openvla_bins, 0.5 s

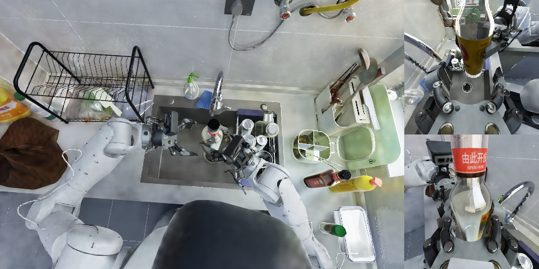R 20 3 658, -80 -59 14, 60 -76 25, 69. L -20 16 685, 98 4 22, 3 95 -31, 97. Camera 931, 0 -32 -95

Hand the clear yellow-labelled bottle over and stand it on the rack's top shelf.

125 124 123 128 128 128 59 131 129 133 128 129 128 207
